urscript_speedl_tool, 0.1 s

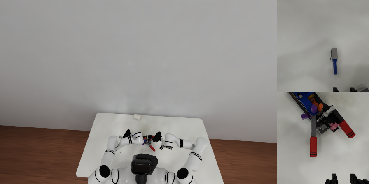R 233 1155 316, 5 98 17, 70 -16 70, 30. L -102 1242 401, -30 94 16, 49 0 87, 30. Camera 1338, 0 75 66, 100 0 0

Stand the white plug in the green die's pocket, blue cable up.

speedl(in_tool([0.000, 0.000, 0.000, 0.00, 0.00, 0.00]), a=5) # right
rq_move(131) # right
speedl(in_tool([0.049, 0.006, 0.095, 0.00, 0.00, 0.00]), a=5) # left
rq_move(131) # left
